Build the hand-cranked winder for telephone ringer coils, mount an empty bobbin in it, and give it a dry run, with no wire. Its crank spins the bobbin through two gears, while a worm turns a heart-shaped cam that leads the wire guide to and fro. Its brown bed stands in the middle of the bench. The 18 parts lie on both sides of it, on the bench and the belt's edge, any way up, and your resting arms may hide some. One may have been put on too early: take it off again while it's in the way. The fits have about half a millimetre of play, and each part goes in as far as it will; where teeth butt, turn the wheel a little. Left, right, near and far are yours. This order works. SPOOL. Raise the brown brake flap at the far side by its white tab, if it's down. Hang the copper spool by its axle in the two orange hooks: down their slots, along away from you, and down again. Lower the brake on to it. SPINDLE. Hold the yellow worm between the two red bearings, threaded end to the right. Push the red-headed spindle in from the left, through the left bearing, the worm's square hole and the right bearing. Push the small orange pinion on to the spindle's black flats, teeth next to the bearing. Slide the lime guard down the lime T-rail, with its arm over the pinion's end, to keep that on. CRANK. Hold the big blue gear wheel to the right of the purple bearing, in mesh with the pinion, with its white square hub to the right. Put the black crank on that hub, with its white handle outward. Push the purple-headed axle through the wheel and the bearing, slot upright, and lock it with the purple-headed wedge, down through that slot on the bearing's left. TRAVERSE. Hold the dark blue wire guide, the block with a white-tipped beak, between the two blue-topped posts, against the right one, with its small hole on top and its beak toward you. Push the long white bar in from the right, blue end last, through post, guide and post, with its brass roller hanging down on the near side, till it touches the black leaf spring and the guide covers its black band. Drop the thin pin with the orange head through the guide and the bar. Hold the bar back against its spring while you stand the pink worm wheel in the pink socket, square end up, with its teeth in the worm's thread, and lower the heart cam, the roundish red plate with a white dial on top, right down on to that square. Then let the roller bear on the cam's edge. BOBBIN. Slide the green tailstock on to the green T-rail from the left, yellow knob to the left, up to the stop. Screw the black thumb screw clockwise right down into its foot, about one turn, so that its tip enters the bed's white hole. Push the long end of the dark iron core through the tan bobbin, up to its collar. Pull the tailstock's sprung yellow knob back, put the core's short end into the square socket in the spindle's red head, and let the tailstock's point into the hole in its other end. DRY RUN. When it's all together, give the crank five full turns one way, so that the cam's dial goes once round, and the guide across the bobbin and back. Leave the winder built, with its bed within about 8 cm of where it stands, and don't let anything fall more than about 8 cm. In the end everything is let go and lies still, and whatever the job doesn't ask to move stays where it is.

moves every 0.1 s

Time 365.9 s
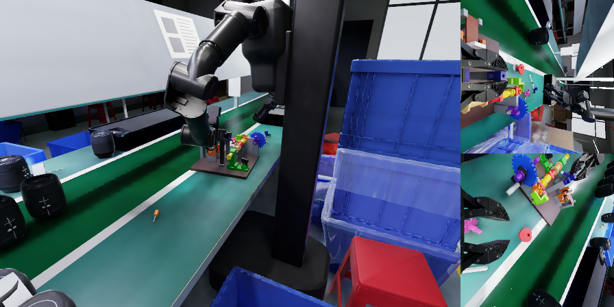C523 R538599615432570477469501595039e592475639 L494595537531528591595500467020e475520420

R543538522490530507500
R543538521490529508500
R544538519491529508500
R544537515491529508500
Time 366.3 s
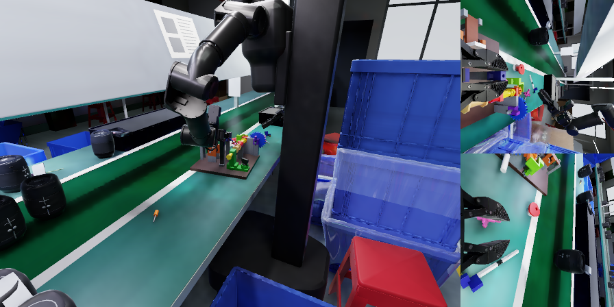C523 R551612627419558502511513598039e591506631 L494595537531528591595500467020e475520420

R542534513490528508500
R541533519491532510500e533541439
R540530521492532510500e532534440
R542526521493531509500e527527445
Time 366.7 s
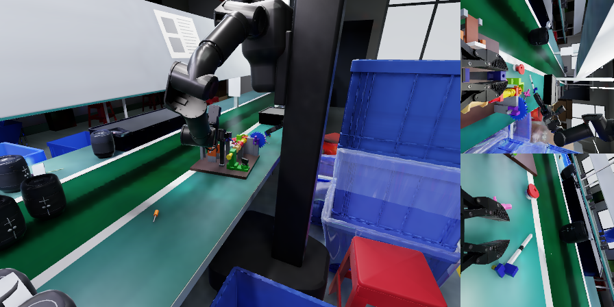C523 R561623633417551521539527588039e598519616 L494595537531528591595500467020e475520420

R532515516496523506500e517516462
R516506510499512503500
R506502506500504501500
R503502501
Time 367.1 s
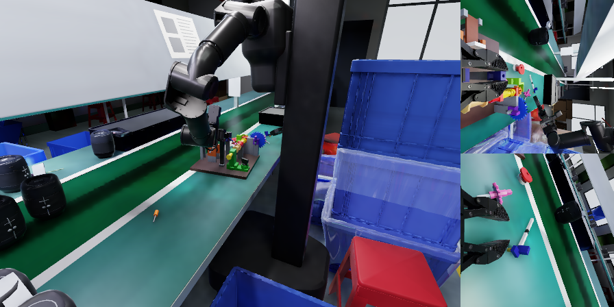C523 R567626637419548533551531580039e602523607 L494595537531528591595500467020e475520420

hold
hold
hold
R501497502499498498500
R501493504499494496500
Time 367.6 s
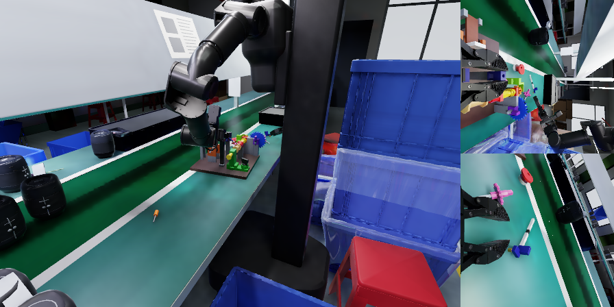C523 R567626637419550531550531581039e602521610 L494595537531528591595500467020e475520420

R502486512499487491500
R502482517498482487500
R504484523498478484500
R504489524497476483500
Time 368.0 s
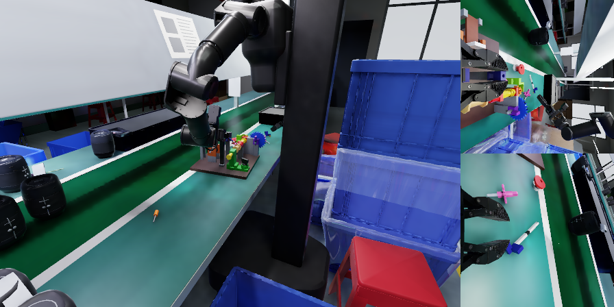C523 R569621642425566506531526591039e598507626 L494595537531528591595500467020e475520420

R503493522498481486500
R501494521500485489500
R500498511499490493500
R499497511500494496500
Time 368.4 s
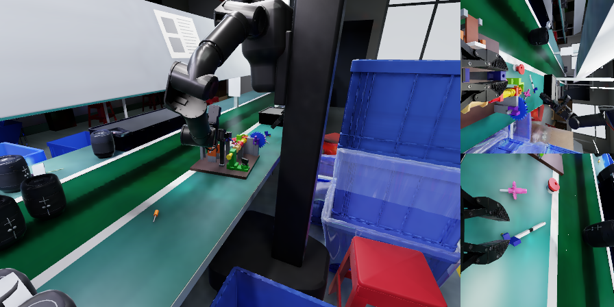C523 R569619649436576492516524596039e594496634 L494595537531528591595500467020e475520420

R500499506500494496500
R500499508500494495500
R501498515499488491500
R501497520498482487500
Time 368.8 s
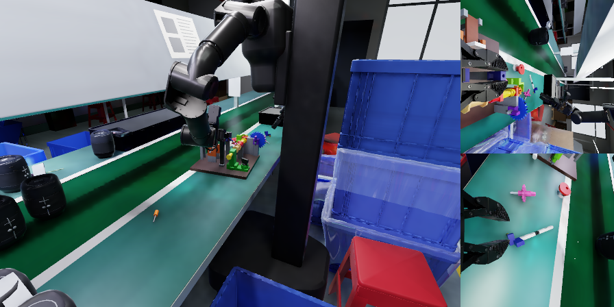C523 R572620650448583479504527596039e591492637 L494595537531528591595500467020e475520420

R498496530500479486500
R497496531499478486500
R495497528499481488500
R494498526501485491500
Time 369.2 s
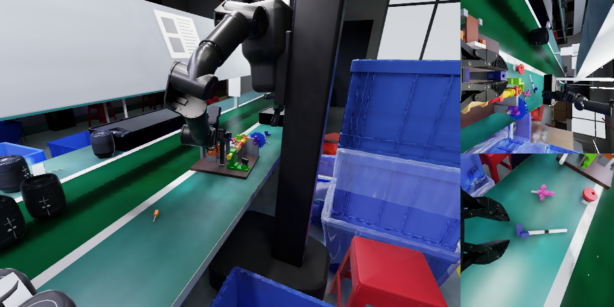C523 R573619660475590465481531593039e587488640 L494595537531528591595500467020e475520420

R494499516501491495500
R494500509500495497500
R498501504500497498500
R497500503
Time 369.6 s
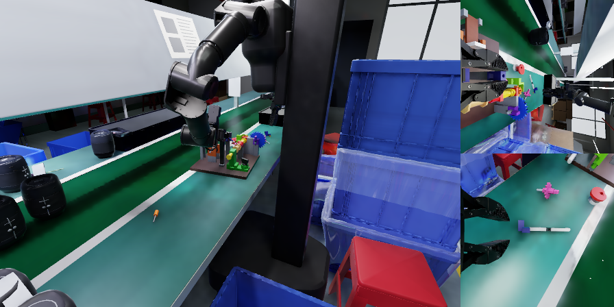C523 R572619663481591464476532592039e586489641 L494595537531528591595500467020e475520420

hold
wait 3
R495503497
R490506495
R479513489
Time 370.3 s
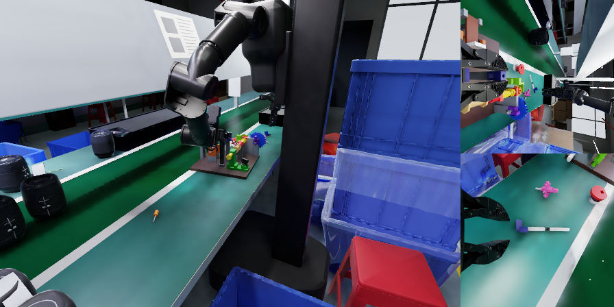C523 R570621662482592464476531592039e585490641 L494595537531528591595500467020e475520420

R471519484500501499500
R474522483
R482522486
R494518492
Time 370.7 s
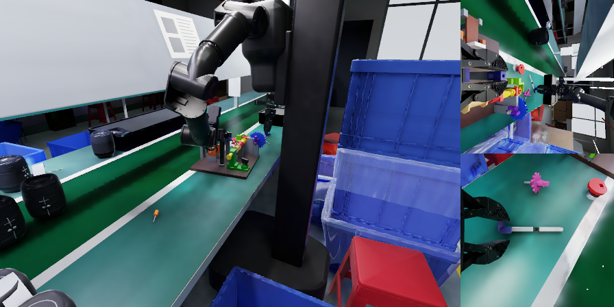C523 R561629656482592464477531592039e583494640 L494595537531528591595500467020e475520420

R498512495
R500506498
R500503498
hold
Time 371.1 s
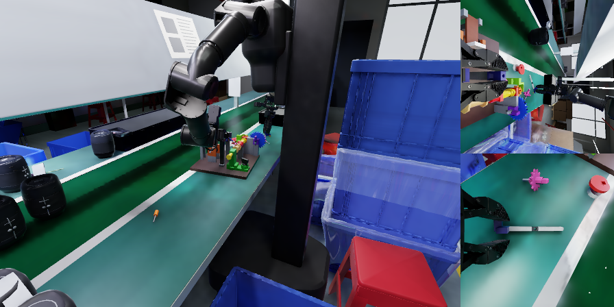C523 R561631655482592464477531592039e582497640 L494595537531528591595500467020e475520420

hold
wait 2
R501500499500500500461
R501500499500500500461
R500500499500500500472
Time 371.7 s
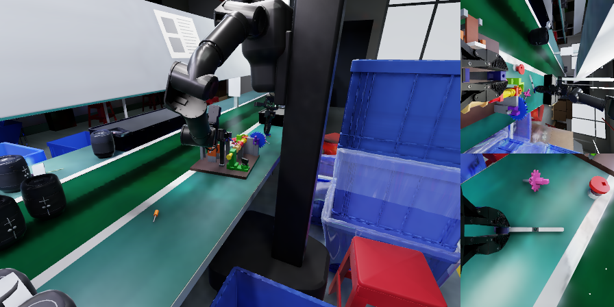C523 R561631655482592464477532592014e582497640 L494595537531528591595500467020e475520420

R500500501500500500487
R500501501500500500487
R500501500500500500487
hold
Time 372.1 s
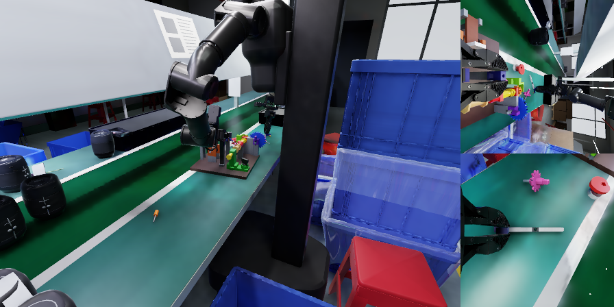C523 R561631655482591464477532592014e582496640 L494595537531528591595500467020e475520420

hold
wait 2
R500494501
R500487502
R499472501501499500489
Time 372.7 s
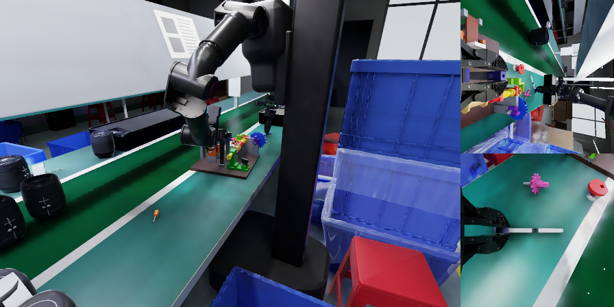C523 R562628655483592464477532592012e583492640 L494595537531528591595500467020e475520420

R496460498501497501489
R483456482502492503489
R473458467503488504490
R463464452503484505490
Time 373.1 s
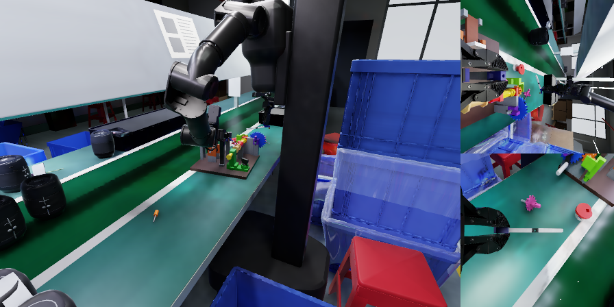C523 R556612646485593466464527589012e587475642 L494595537531528591595500467020e475520420

R460470448503482505490
R459477447503482505490
R460482449503483505490
R467487457502486504490
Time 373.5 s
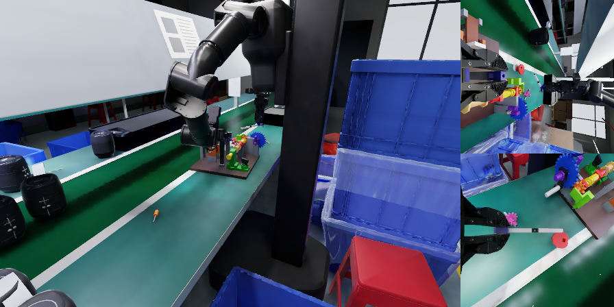C523 R542604626488594467442520579012e588467641 L494595537531528591595500467020e475520420

R473490465502488504490
R482494477502492503490
R487495483500495502490
R490497488501496501490
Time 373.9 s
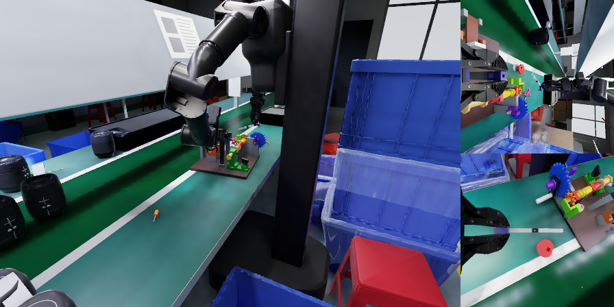C523 R535602618488594468433516572012e587468642 L494595537531528591595500467020e475520420

R489497487501496501490
R481495476502492503490
R474493466503487504490
R464491451502483504490
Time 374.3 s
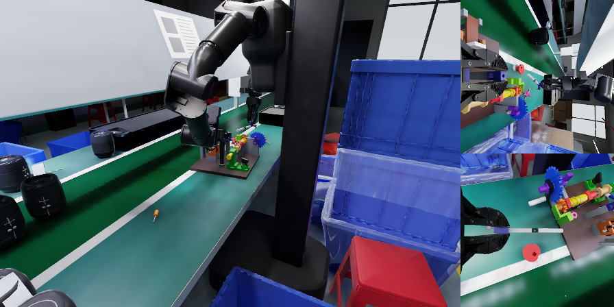C523 R528601608490595471423511563012e585474642 L494595537531528591595500467020e475520420

R459490445503481505490
R458491444503482506490
R462492446502483505490
R469495455502486504490
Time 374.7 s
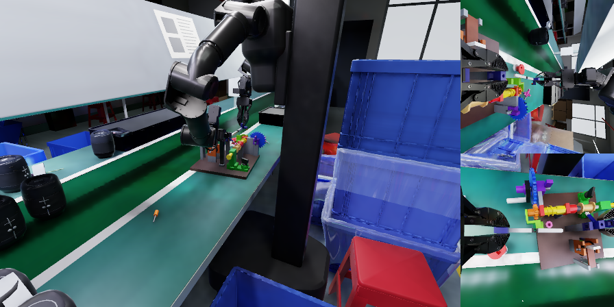C523 R513599588491596474409503542012e577493642 L494595537531528591595500467020e475520420

R475497462501489503490
R485499475501493502490e479522497
R491498484500495501490e484511499
R496499494
